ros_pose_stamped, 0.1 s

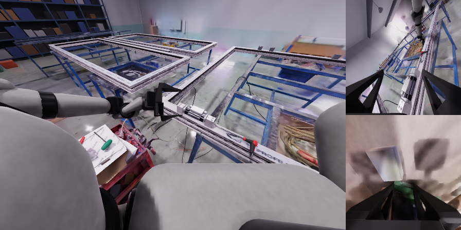R 147 -627 59, -20 -6 -98, 72 -69 -10, 43. L 352 37 430, 0 -100 0, -71 0 -71, 89. Base. Camera 65 61 661, 70 0 -72, 0 -100 0
right_pose: {position: {x: 0.1469, y: -0.6266, z: 0.0589}, orientation: {x: -0.914, y: -0.393, z: 0.101, w: 0.013}}
right_gripper: {position: 0.0434}
left_pose: {position: {x: 0.3524, y: 0.0375, z: 0.4301}, orientation: {x: 0.270, y: -0.653, z: 0.654, w: 0.271}}
left_gripper: {position: 0.0887}
base: {forward: 0.0000, left: 0.0000, turn_left: 0.000}

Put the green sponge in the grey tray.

right_pose: {position: {x: 0.1555, y: -0.6265, z: 0.0657}, orientation: {x: -0.912, y: -0.399, z: 0.092, w: 0.026}}
right_gripper: {position: 0.0261}
left_pose: {position: {x: 0.3522, y: 0.0373, z: 0.4302}, orientation: {x: 0.269, y: -0.653, z: 0.654, w: 0.271}}
left_gripper: {position: 0.0897}
base: {forward: 0.0000, left: 0.0001, turn_left: 0.000}
